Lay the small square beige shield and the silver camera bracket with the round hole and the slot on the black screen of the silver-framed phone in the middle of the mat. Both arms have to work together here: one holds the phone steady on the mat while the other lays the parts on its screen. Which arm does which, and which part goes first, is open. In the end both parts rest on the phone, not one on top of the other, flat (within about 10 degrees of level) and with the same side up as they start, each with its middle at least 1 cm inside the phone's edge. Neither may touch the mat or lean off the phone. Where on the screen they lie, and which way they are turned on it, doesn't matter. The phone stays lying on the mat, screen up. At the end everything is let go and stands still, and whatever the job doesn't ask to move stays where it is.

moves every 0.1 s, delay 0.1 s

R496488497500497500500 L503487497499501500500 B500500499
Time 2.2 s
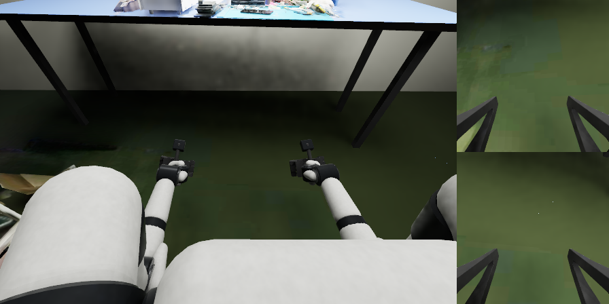C546 R581659384508568573598483505089e576604267 L445657382488566574598520498089e455604265

R493474495500495501500 L505473494498502500500
R491466493500493501500 L507464495499503499500
R492469492500493501500 L507466494498503499500
R491471491500493501500 L508469493497503499500
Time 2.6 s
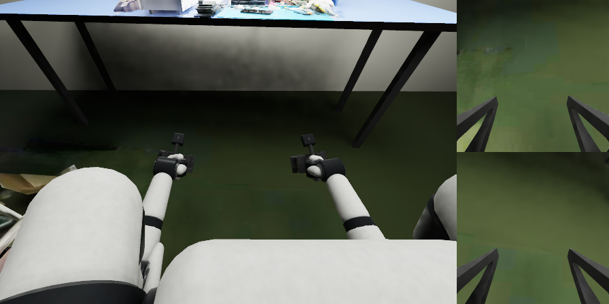C546 R579649382503567574598484511089e579603264 L447647381489568573598520496089e453603264

R490472490499493501500 L507469493498503500500
R491470491499493501500 L507468493498504499500
R491469492500493501500 L507467493498504499500
R492470491500493501500 L506465494498503500500
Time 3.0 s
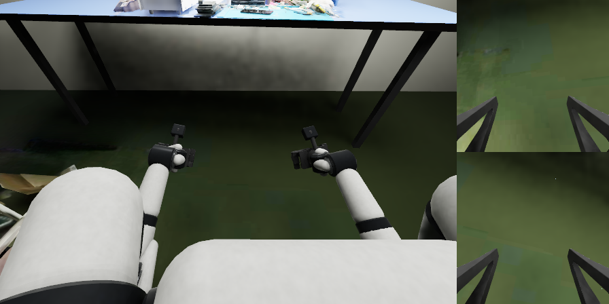C546 R574637379494568573597486521089e584602261 L450636377493571570598518492089e450602263

R493470491499493501500 L507464495498503500500
R494469492499493501500 L507464495498503499500
R493467493500493501500 L506465495498503499500
R493465493501494501500 L507465495499503499500
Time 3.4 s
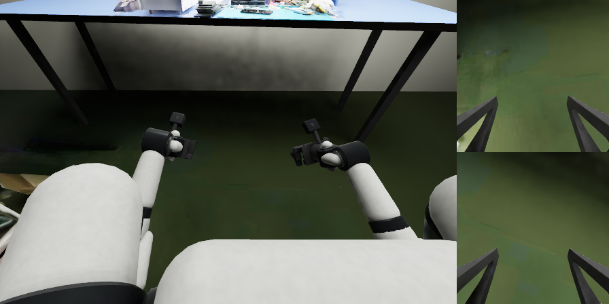C546 R570627375486569571595488530089e589600260 L453623375495574567598517488089e448600266

R493465494501494501500 L507465494499503499500
R492466493500493501500 L507464494498503499500
R493466493500493500500 L507464494498504500500
R492464493501493500500 L508463495499504500500
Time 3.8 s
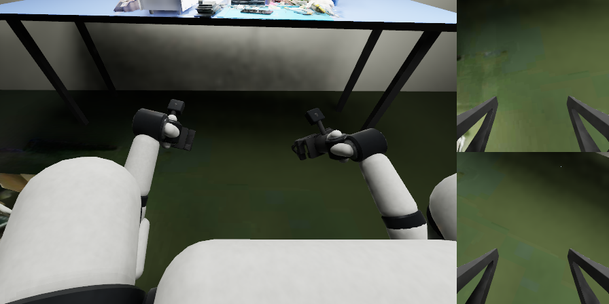C546 R566613371477569569591490540089e594596261 L456608372499576565597516484089e445595270

R492465493501493501500 L507464494498503500500
R492466493500493501500 L502464494498502501500
R492464492500493501500e516460498 L502462494498502501500
R491460492500493501500e517456498 L503461495500504500500
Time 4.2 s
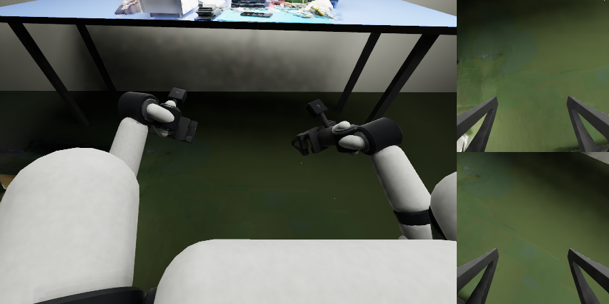C546 R563607368470568566588493547089e597594261 L459601370503578563597513479089e440591274

R498471497501497499500 L503471495498501501500
R497470497501497499500 L502471496499502501500
R498478497 L502479496498500501500
R495477494500496500500 L505475494497501501500
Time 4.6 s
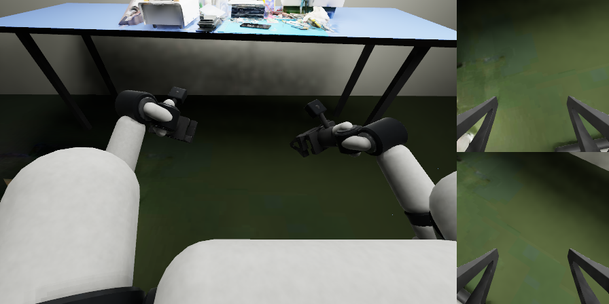C546 R561607367466568566585492552089e601591260 L459601370504578563596513477089e439590273

R491470492500494501500e512459495 L507471492498504499500
R495476495500496500500e511459495 L505476493497501500500
R496473496501496499500 L505474493497500501500
R493468493500494500500 L506471492498504500500
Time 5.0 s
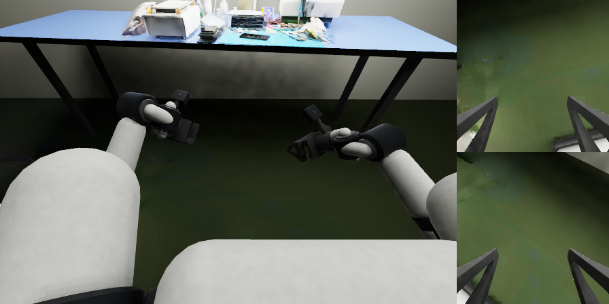C546 R558609364461567563582494557089e604589258 L461603368506579561596512475089e438590273

R496476495500496500500 L506476493497501501500
R494472495500495501500 L505474494498502501500
R496481496500497500500 L505481495497500501500
R495475495500496500500 L507475493497501501500
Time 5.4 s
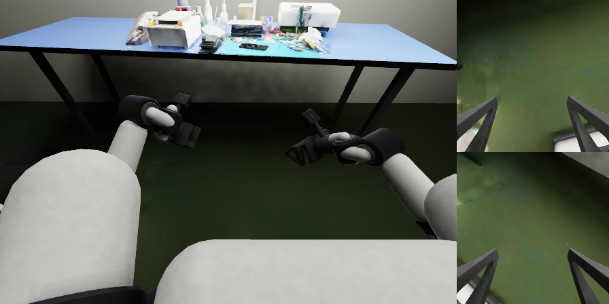C546 R556611362457567561578494562089e606588256 L463604366508580559595511472089e438590272

R493471492499495501500e511456498 L506470492498504500500
R495475494500496500500e511456498 L505477493497501501500
R497473496501496499500 L504475494498502501500
R499481498 L504481495497500501500
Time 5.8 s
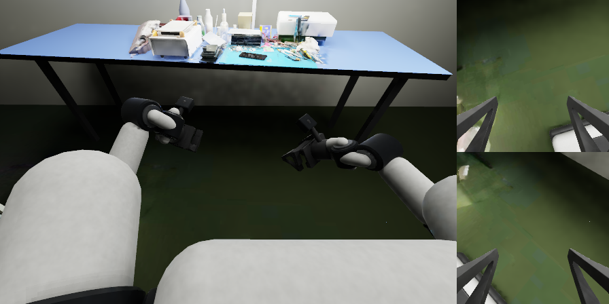C546 R553614360453566558575495566089e609585255 L465607365509582557595511470089e437591271

R496475496500496500489 L506475494497500500472
R493471492499494501489 L506470492498503499472
R495476494500495500493e508459499 L505477493497501501485
R494473494500495500500e509457501 L504474493497500502500
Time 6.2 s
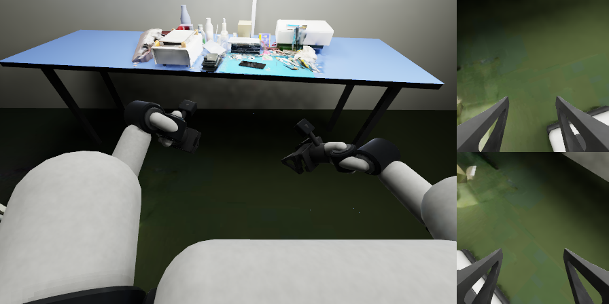C546 R551617358450566555571496570078e610584254 L467608363512583555594508468060e438591271

R493469492499495501500 L506470492498504500500
R496474496500496500500 L506476493497501500500
R494473496500495500500 L504474494498502501500
R496481496500497500500 L505481495497500501500
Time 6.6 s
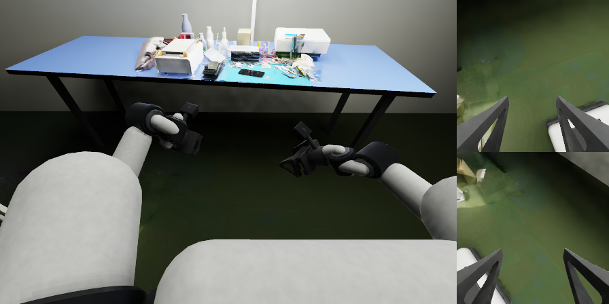C546 R548619356446566552567497574078e612581254 L468610362513584553594508465061e437591270

R496475496501496500500e506459501 L506476493497501501500
R494470493500494501500e509454503 L506470492498503500500
R497475495500496500500 L505476493497501501500
R496471497500496500500 L505474493497501501500
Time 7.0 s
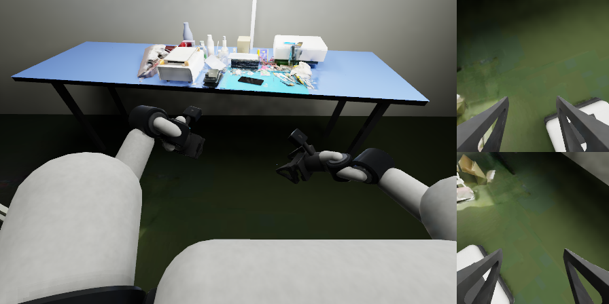C546 R546622353442565548562498578078e614579254 L470612360514585551593507463061e437591270

R493469493499494500500 L506469492498504499500
R494475496500496501500 L505476493497501501500
R494474495501496500500 L504475494498502501500
R496480497500497500500e503462503 L505481494497500501500
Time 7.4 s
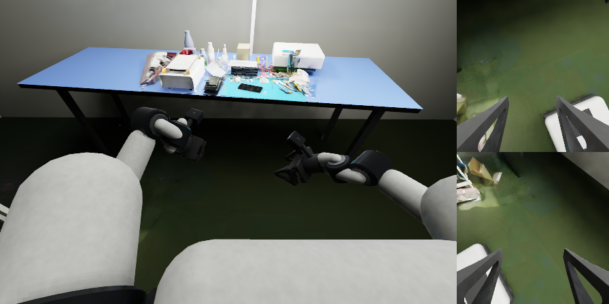C546 R544624351439565545558498581078e614577254 L471614358515586549592506461061e436591269

R494474496500495501500e505458505 L506475493497501500500
R497469495500495500500 L507471492498503499500
R498470500502496499500 L505476493497501501500
R495472497501495500500 L504475493497501502500
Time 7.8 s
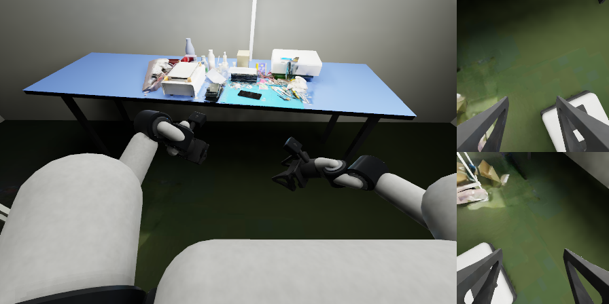C546 R542627349436565541553500585078e615575255 L474616357517587547591504459061e437591269

R492468493500494501500 L506469492498504500500
R494474496500496501500e501464504 L504476494497501501500
R495474495500496500500e502462505 L504475493497500501500
R495468495500495500500 L506469493498503499500
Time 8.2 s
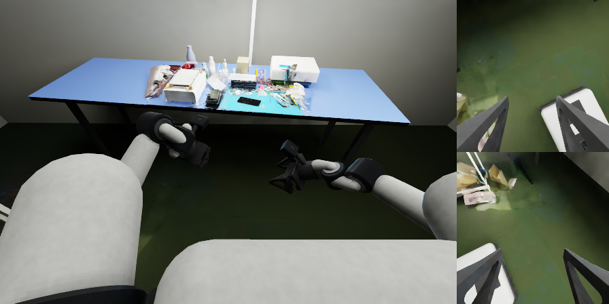C546 R538629346432563536548501588078e615575256 L475618355518588544590503457061e436591268

R497472499502496500500 L505475494497501501500
R496472497501495500500 L504474493497500502500
R493469493499494500500 L506469492498504500500
R494474495500495501500 L504475494498501501500
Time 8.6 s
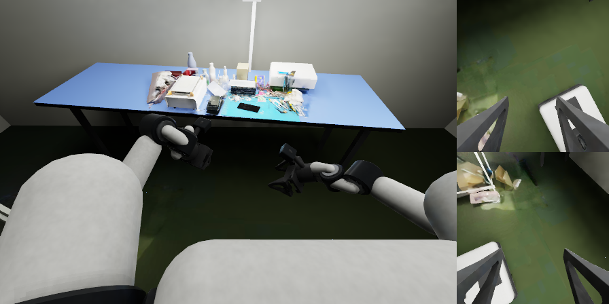C546 R537631345430564533543501590078e615574256 L477619353520588542589501455061e436591268

R494473496501495501500e500465504 L504474493497500502500
R492468494500494501500e502462506 L506468493498503499500
R494472497501496500500 L506475493497501501500
R501482503 L502488495498499502500
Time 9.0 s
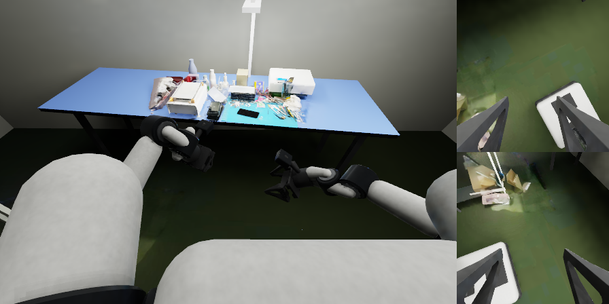C546 R534633341427562527536502593078e615574257 L479620352522589540588499453061e436591268

R501492502 L501494497
R498496498 L502498496
R498497499 L501500497
R499498499 L501502497
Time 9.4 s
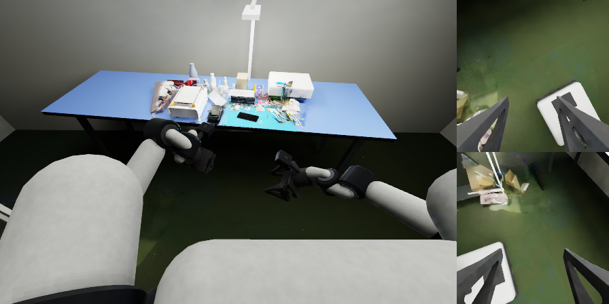C546 R534635342427563528536500593078e614575258 L479622352521590540589500454061e437592268

L501502497
L501501497
hold
hold
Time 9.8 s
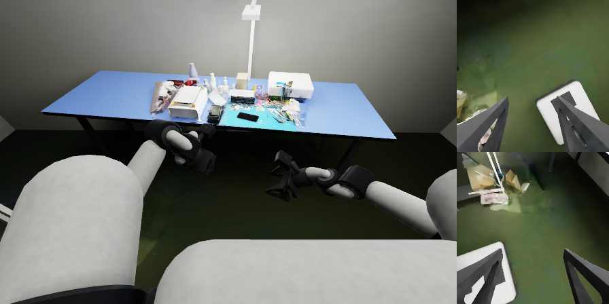C546 R534635342427563528536501593078e614575258 L479623351521590539588500453061e437592268

hold
B505498500
B509496501
B514494501
B517492502
B518492502
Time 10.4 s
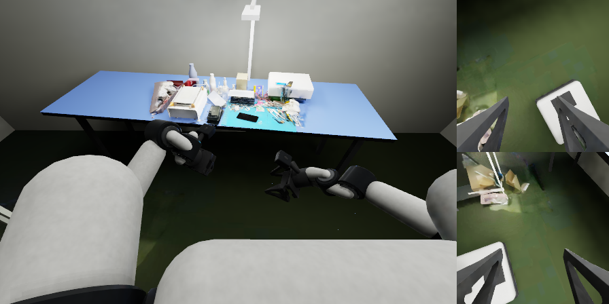C546 R534635342427563528536501593078e614575257 L479623351521590539588500453061e437592267

B518492502
B518492502
B518492502
B518491502
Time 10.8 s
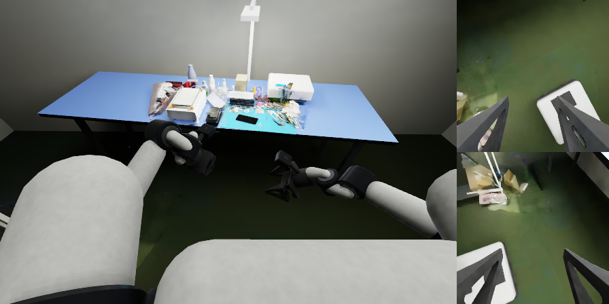C546 R534635342427563528536501593078e614575257 L479623351521590539588500453061e437592267

B518491502
B518491502
B518492502
B518492503
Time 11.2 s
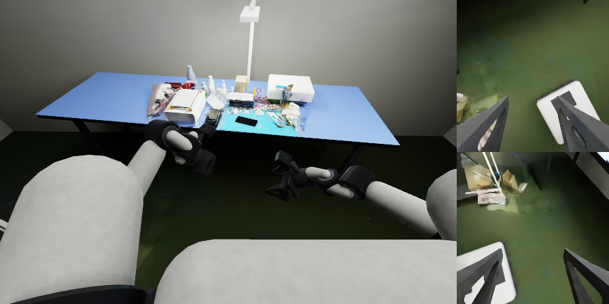C546 R534635342427563528536501593078e614575257 L479623351521590539588500453061e437592267

B518492503
B518492502
B518492502
B518492502
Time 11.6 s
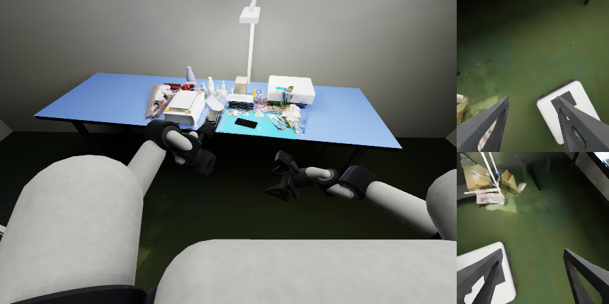C546 R534635342427563528536501593078e614575257 L479623351521590539588500453061e437592267

B518492502
B518492502
B518491502
B518491502
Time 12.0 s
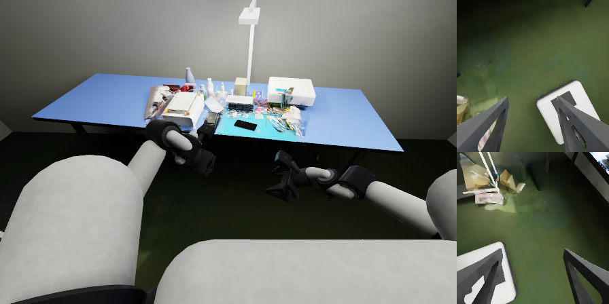C546 R534635342427563528536501593078e614575257 L479623351521590539588500453061e437592267

B519491502
B519492503
B519492503
B518492502
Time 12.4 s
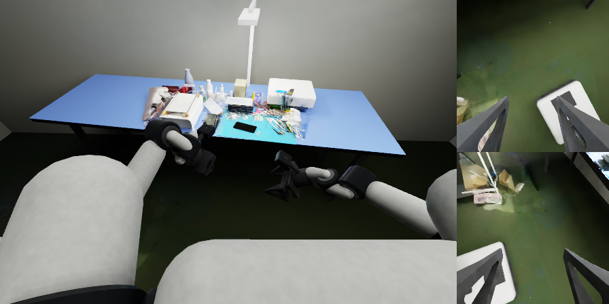C546 R534635342427563528536501593078e614575257 L479623351521590539588500453061e437592267

B518492502
B518492502
B518492502
B518492502
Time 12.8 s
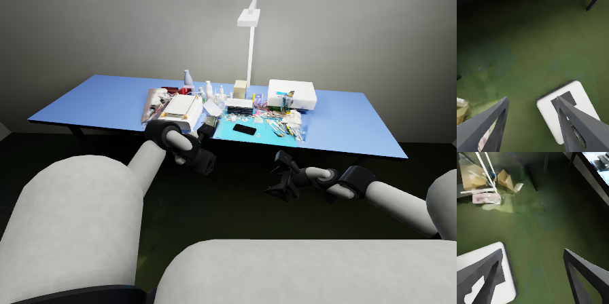C546 R534635342427563528536501593078e614575257 L479623351521590539588500453061e437592267

B518491502
B518491502
B518491502
B518492503
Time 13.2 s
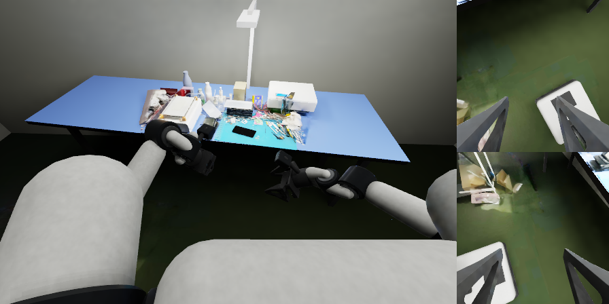C546 R534635342427563528536501593078e614575257 L479623351521590539588500453061e437592267

B518492502
B518492502
B518492502
B518492503
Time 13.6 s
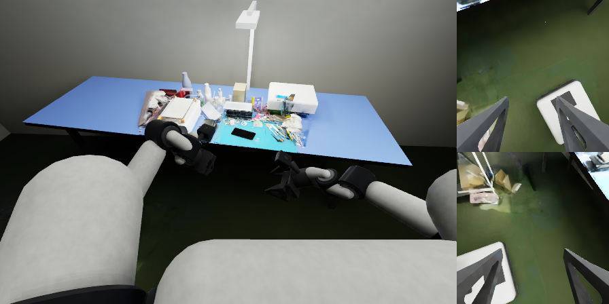C546 R534635342427563528536501593078e614575257 L479623351521590539588500453061e437592267

B518492503
B518492502
B518492502
B518491502
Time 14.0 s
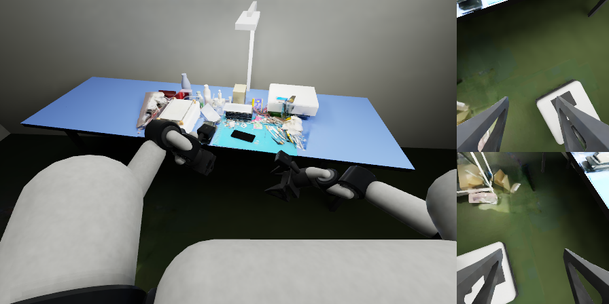C546 R534635342427563528536501593078e614575257 L479623351521590539588500453061e437592267

B518491502
B518491502
B518492502
B518492502
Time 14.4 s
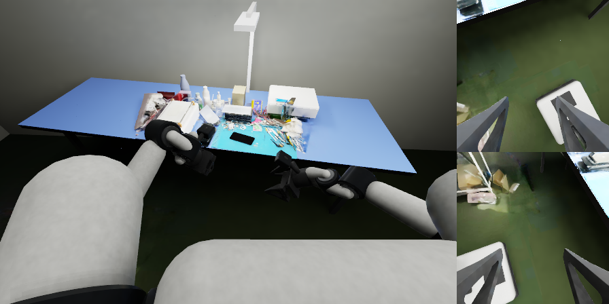C546 R534635342427563528536501593078e614575257 L479623351521590539588500453061e437592267

B518492502
B518492503
B518492503
B518492502
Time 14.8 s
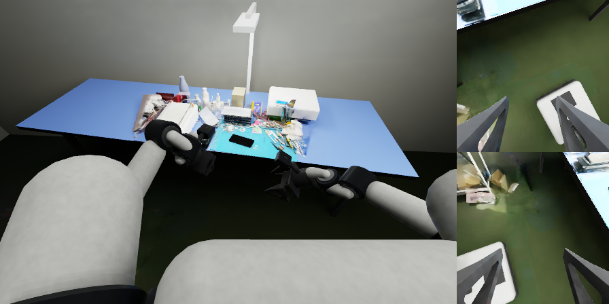C546 R534635342427563528536501593078e614575257 L479623351521590539588500453061e437592267

B518492502
B518491502
B518491502
B518491502
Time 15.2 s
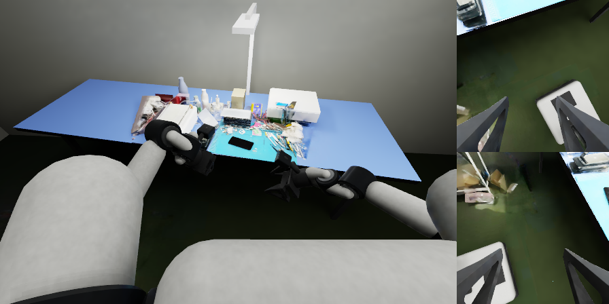C546 R534635342427563528536501593078e614575257 L479623351521590539588500453061e437592267

B518492502
B518492502
B518492502
B518492503
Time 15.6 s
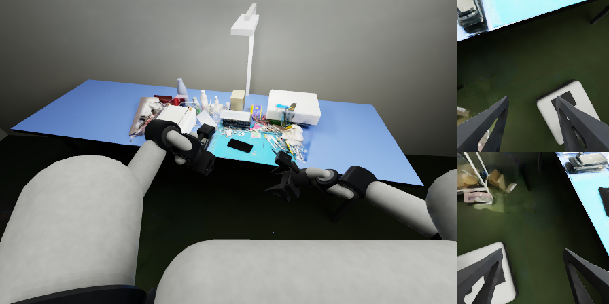C546 R534635342427563528536501593078e614575257 L479623351521590539588500453061e437592267

B518492503
B518492502
B518491502
B518491502
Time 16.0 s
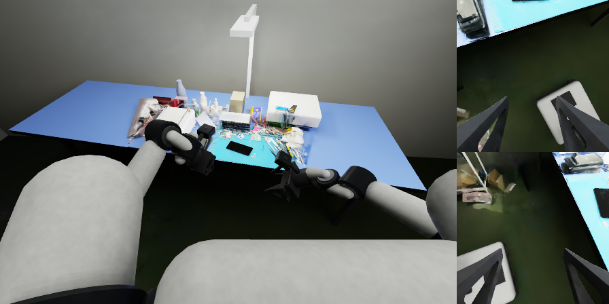C546 R534635342427563528536501593078e614575257 L479623351520590539588500453061e437592267

B518491502
B519492502
B519492502
B518492502
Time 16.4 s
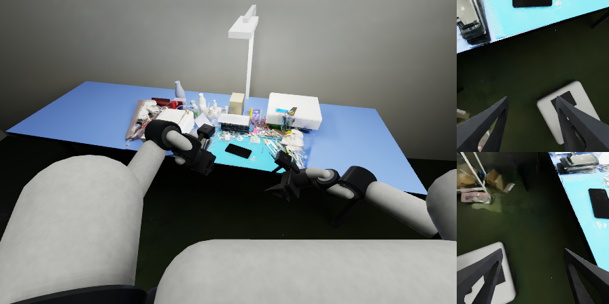C546 R534635342427563528536501593078e614575257 L479623351520590539588500453061e437592267

B518492502
B518492503
B518492503
B518491502
